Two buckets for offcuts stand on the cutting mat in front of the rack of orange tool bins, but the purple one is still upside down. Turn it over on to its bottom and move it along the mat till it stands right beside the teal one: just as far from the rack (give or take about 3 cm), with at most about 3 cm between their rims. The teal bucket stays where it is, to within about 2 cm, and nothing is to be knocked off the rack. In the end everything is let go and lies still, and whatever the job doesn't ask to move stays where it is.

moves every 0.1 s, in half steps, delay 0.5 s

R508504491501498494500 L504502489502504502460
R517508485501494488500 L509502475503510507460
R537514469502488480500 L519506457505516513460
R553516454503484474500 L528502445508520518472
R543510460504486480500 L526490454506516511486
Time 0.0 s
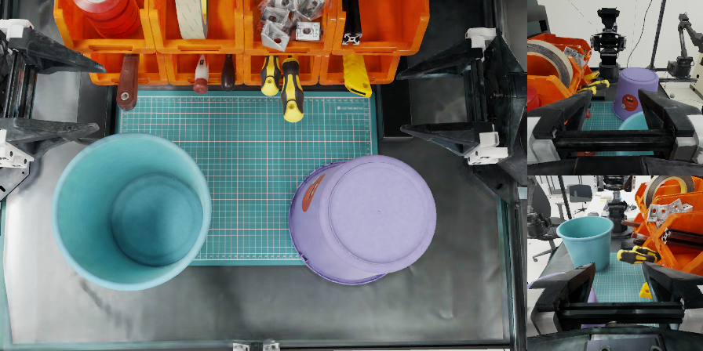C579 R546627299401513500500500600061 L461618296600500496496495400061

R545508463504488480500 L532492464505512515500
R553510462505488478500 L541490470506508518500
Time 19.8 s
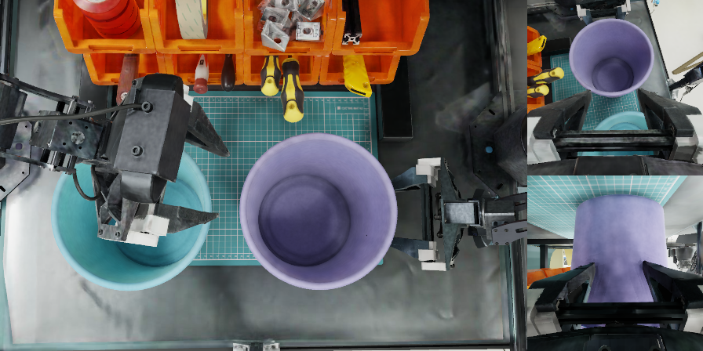C579 R545667270413550504497503400061 L493619273570571488484499401061

R474496488 L484460501498500491500
R476496489496496499500 L485462501498500491500
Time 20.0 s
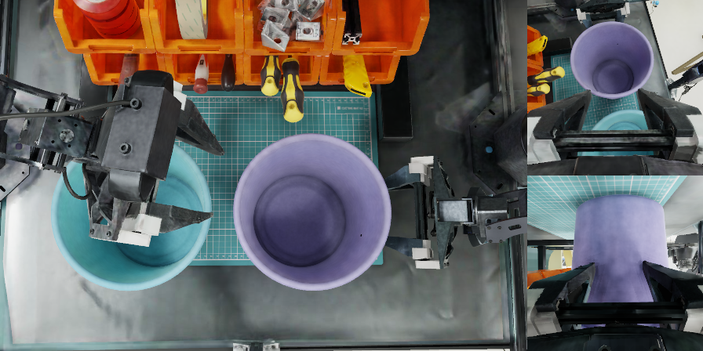C579 R543667270414550502498502400061 L492617273570570488484499401061

R482494488 L487464503500500492500
R488494489 L491468502500500492500
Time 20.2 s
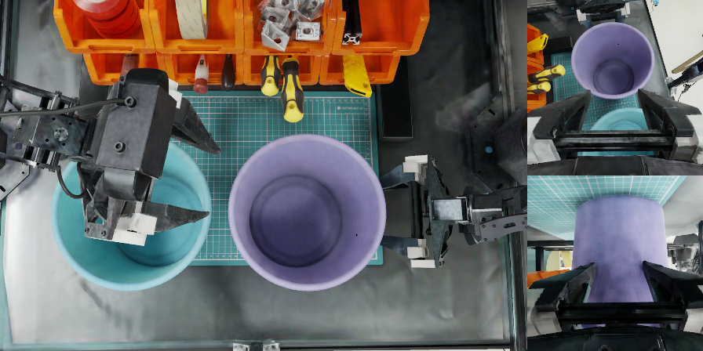C579 R541667270414551502499502400061 L491617273570571488484499401061

R488492487 L491470502498500491500
R488492489 L493468503498500491500
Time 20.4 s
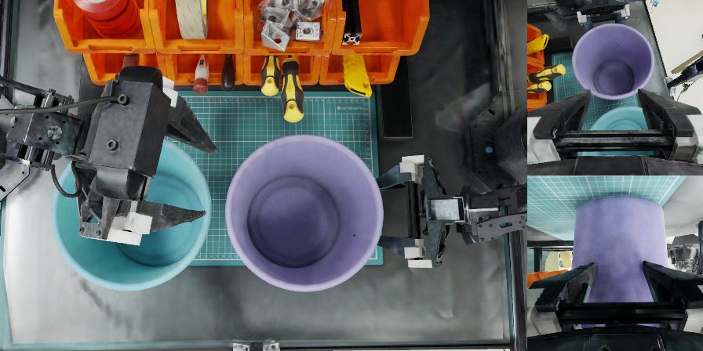C579 R540667270414551501500501400061 L490616273570571488484499401061

R488492487 L491468502498500491500
R488492487 L491472502497500493500
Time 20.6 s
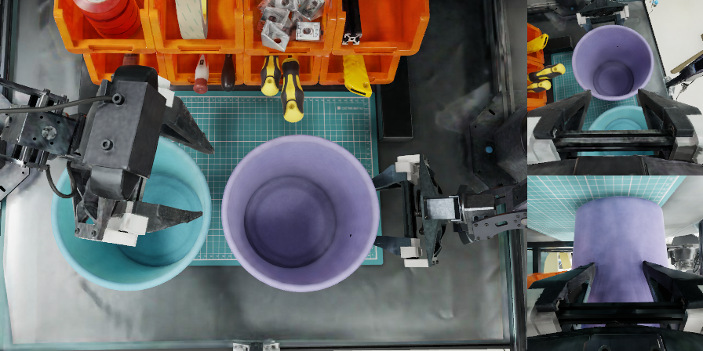C579 R539668270414552500500501400061 L490616273570571488484499401061

R488492487 L493470505498500491500
R488492487 L493470503498500491500
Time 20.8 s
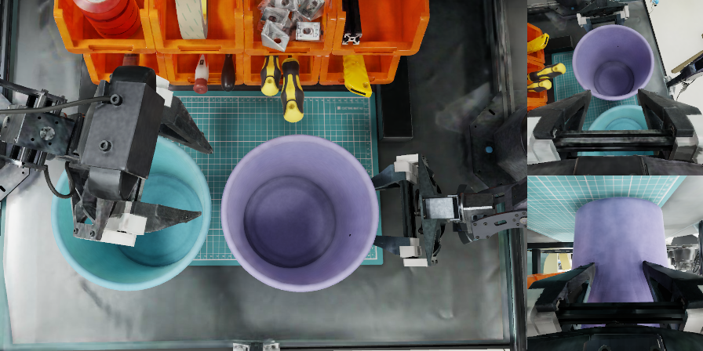C579 R539668270415552500500500400061 L490616273570571488484499401061

R488490489 L493470503498500491500
R488492489 L493470503500500492500
R488492487 L493472503500500492500
R488490489 L493470503500500492500
R488490489 L493472503497500493500
R488490489 L493472503497500493500
R488490489 L493470505497500493500
R488490487 L493470505498500491500
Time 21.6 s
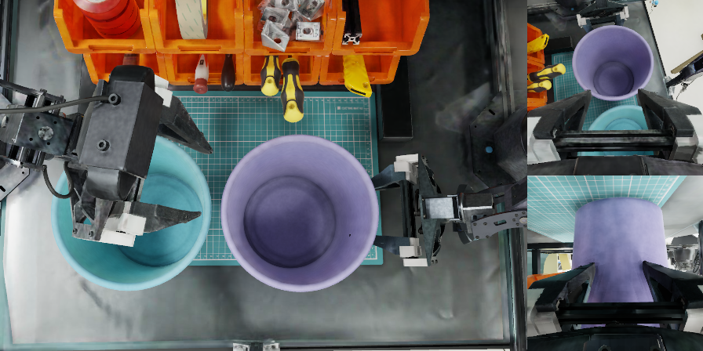C579 R539668270415552500500500400061 L490615273570570488484499401061

R488490487 L492470507500500492500
R488492487 L493470505500500492500
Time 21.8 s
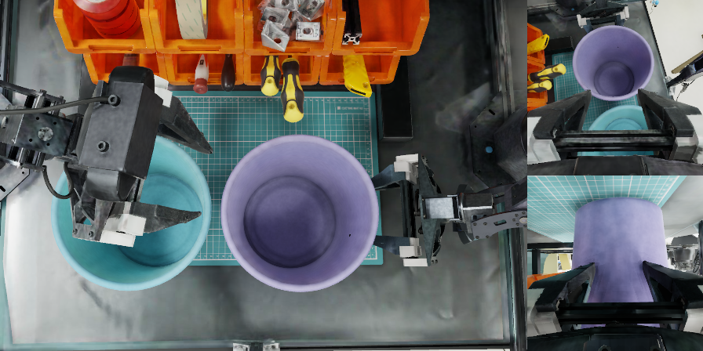C579 R539668270415552500500500400061 L490615273570570488484499401061

R488492487 L495470505500500492500
R488490487 L495472505500500492500
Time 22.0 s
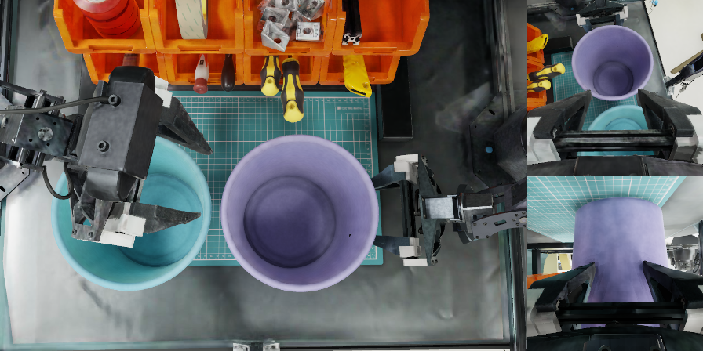C579 R539668270415552500500500400061 L489615273570571487484499401061

R488492487 L493470505498500491500
R488490489 L493470505498500491500
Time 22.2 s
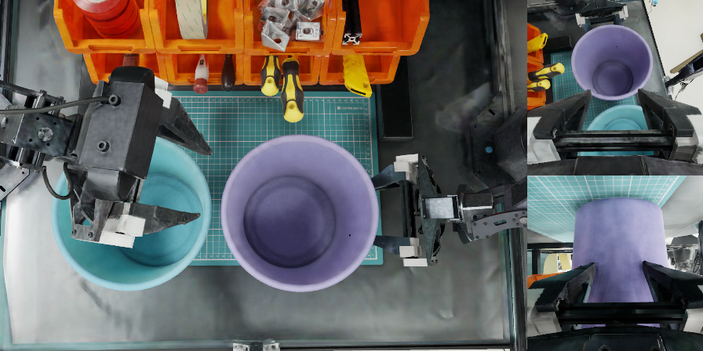C579 R539668270415552500500500400061 L489615273570571487484498401061

R488490487 L493470503498500491500
R490492490 L493472505497500493500
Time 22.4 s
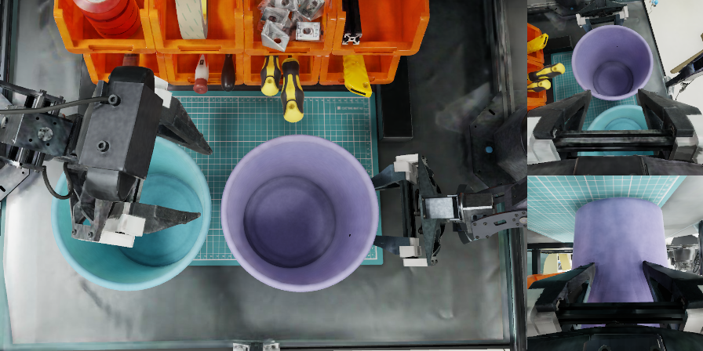C579 R539668270415552500500500400061 L489615273570571488484499401061

R488492489 L495472505498500491500
R499490487 L495472505500500492500
R509490488 L494472507500500492500
R531478488 L492470507500500492500
R549472490 L493472505499500494500
R541478490 L492472507499500494500
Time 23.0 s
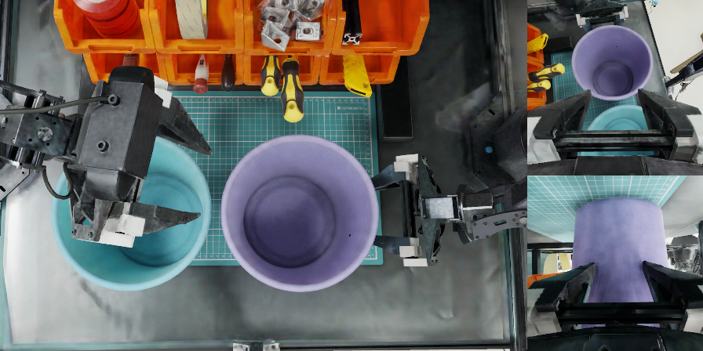C579 R539668270415552500500500400061 L489615272570570487484498401061

R541464490 L492472507499500494500
R544446493 L495470505500500492500
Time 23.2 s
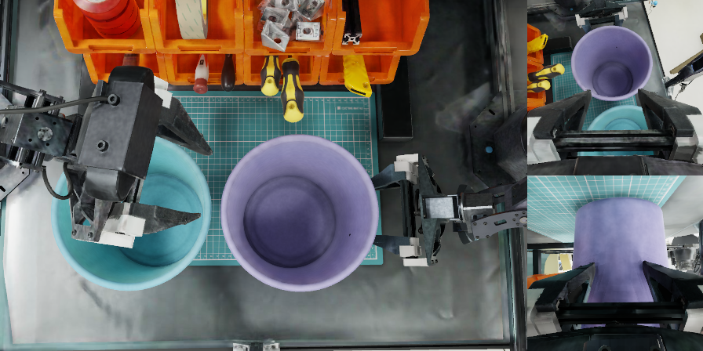C579 R539667270414552500500499400061 L489615272570570487484498401061

R537446490 L495468505500500490500
R523456487 L495470505498500491500
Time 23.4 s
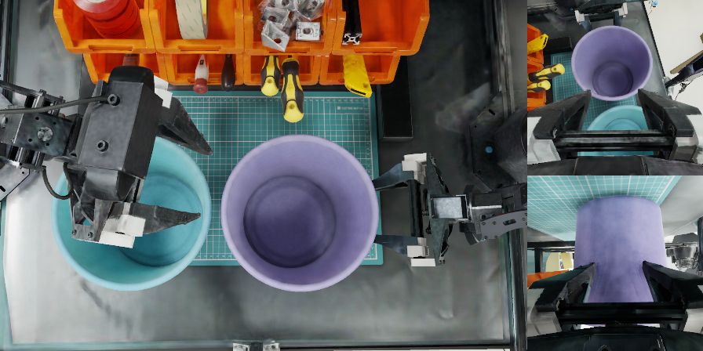C579 R542665270414551500500500400061 L489615272570570487484499401061

R507472487 L495470505498500491500
R497480483 L495470503498500491500
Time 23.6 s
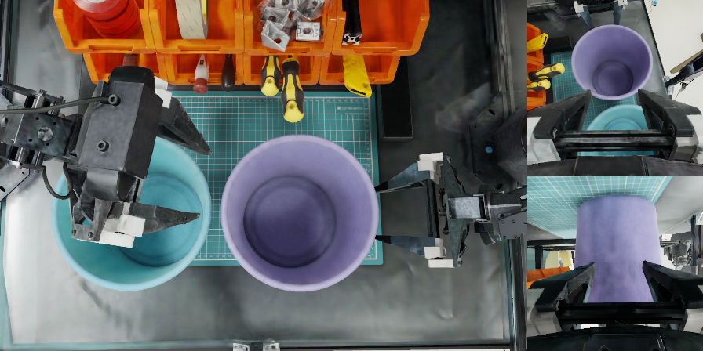C579 R546663270414551500500500400061 L489615273570571487484498401061

R494486482 L495470505500500492500
R494488482 L494470507500500492500
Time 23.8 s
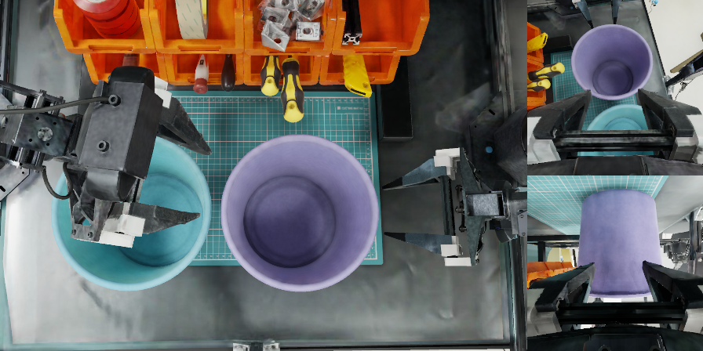C579 R550658270414551500501500400061 L489615273570571488484499401061

R494488482 L495470505498500491500
R494488480 L495470505500500492500
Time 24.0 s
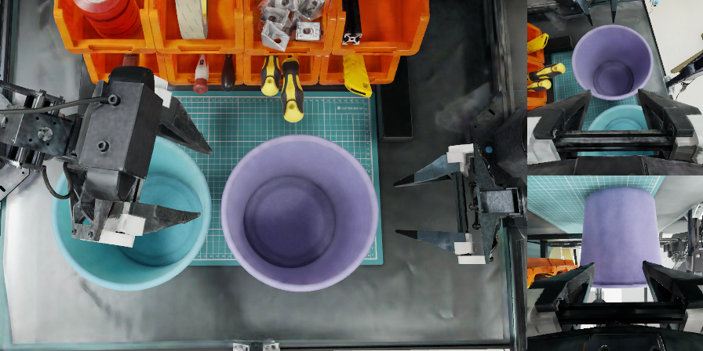C579 R553656271414551500500500400061 L489615273570571488484499401061

R494488480 L495470505500500492500
R494488480 L494470507500500492500
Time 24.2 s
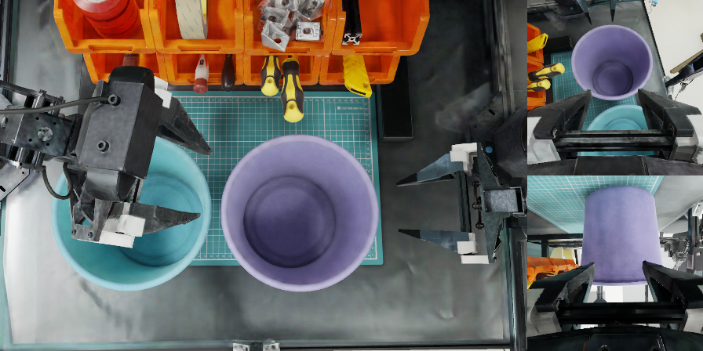C579 R553656271414552500499500400061 L489615273570571487484499401061

R492488480 L493472505500500492500
R492488482 L493470505498500491500
R492488480 L495470505498500491500
R494490482 L493470505498500491500
R492488480 L494472507500500492500
R494488480 L494472507500500492500
R492486480 L494472507500500492500
R492488480 L494472507500500492500
R494488482 L494472507500500492500
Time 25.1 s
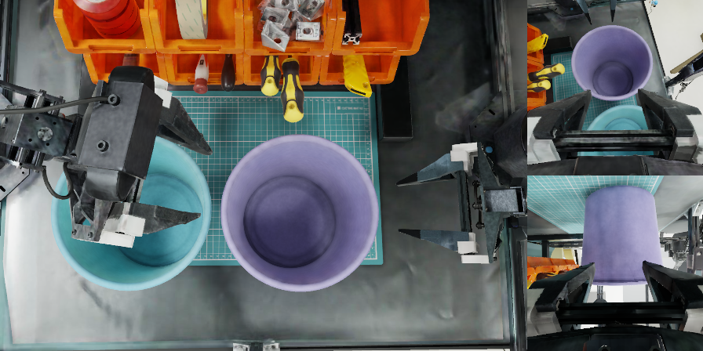C579 R553655271414552500499500400061 L489615273570570487484499401061

R494488482 L493472505500500492500
R494490482 L493472505500500492500
R494490482 L493472505500500492500
R492490480 L495472505500500492500
R492490480 L493472505497500493500
R494490482 L493472505497500493500
R494490482 L493472505500500492500
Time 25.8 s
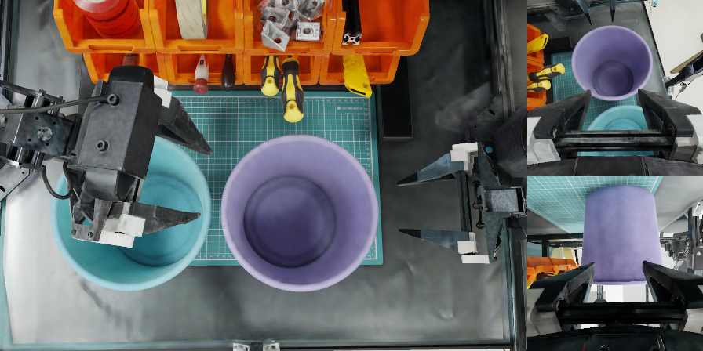C579 R553655271414552500499499400061 L489615273570570487484499401061

R494490482 L495472505500500492500
R494490482 L494472507500500492500
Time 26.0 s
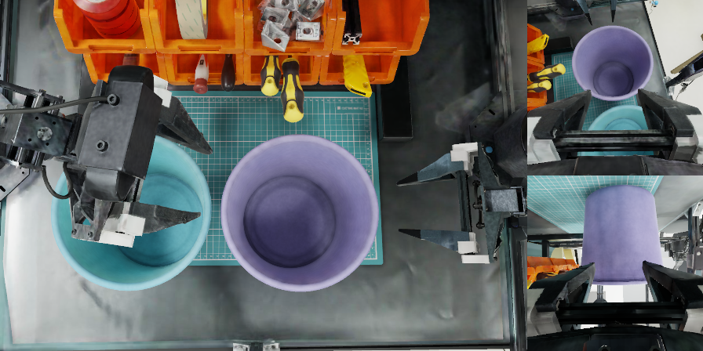C579 R553655271414552500499499400061 L489615273570570488484499401061

R492488480 L495472505500500492500
R494490480 L493472505497500493500
R494490480 L493470503498500491500
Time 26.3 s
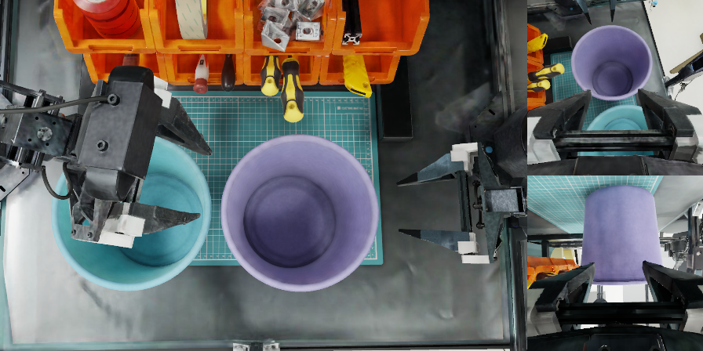C579 R553655271414552500499499400061 L489615272570570487484498401061

R494490482 L495472505500500492500
R494488482 L494470507500500492500
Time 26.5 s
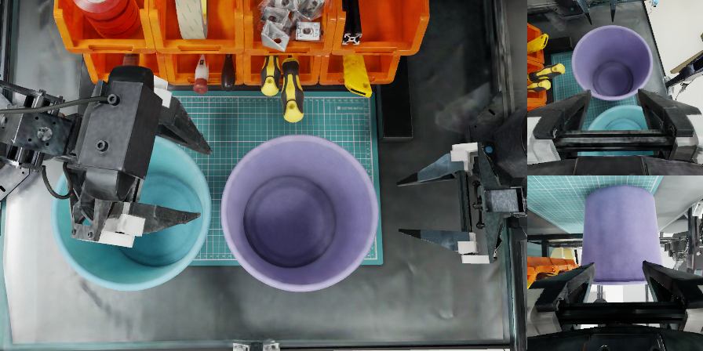C579 R553655271414552500499499400061 L489615273570570487484499401061

R492488480 L495472505500500492500
R494490480 L493474505499500494500
R494490482 L493472505499500494500
R494490482 L494472507497500493500
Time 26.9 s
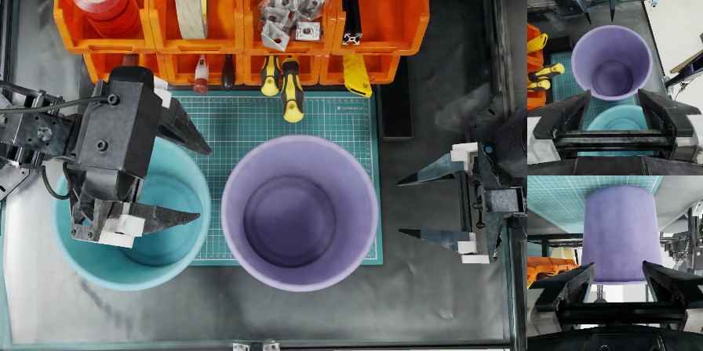C579 R553655271414552500499499400061 L489615273570570487484499401061

R494490482 L495472505498500491500
R494490482 L495470505500500492500
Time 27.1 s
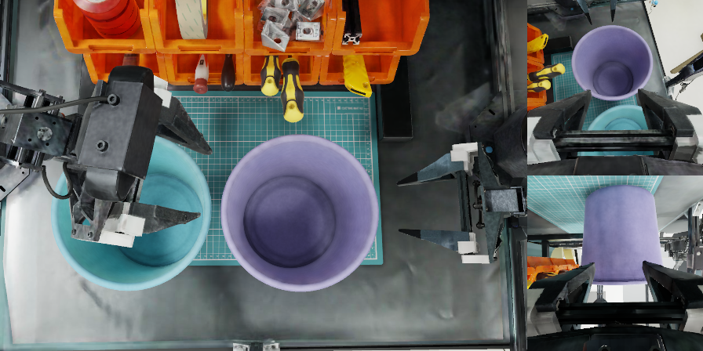C579 R553655271414552500499499400061 L489615273570570488484499401061

R494490482 L495472505500500492500
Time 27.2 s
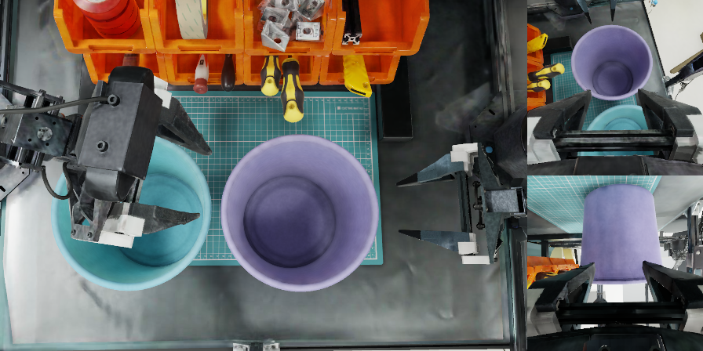C579 R553655270414551500499499400061 L489615272570571487483499401061

done
